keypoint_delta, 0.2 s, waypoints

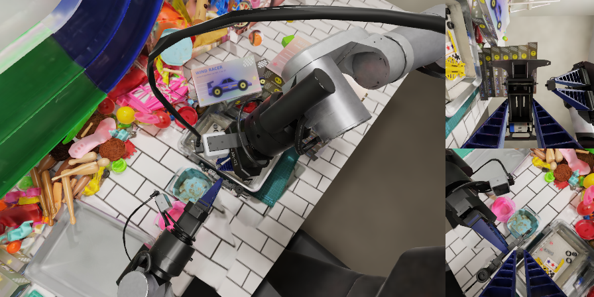R -5 499 139, -55 82 -15, -25 1 97, 14. L -5 559 110, 52 0 86, 0 -100 0, 36. Camera 771, 1 94 34, 100 -1 0

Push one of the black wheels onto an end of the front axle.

R498497499494498513501498487 L500500500500535500500464500
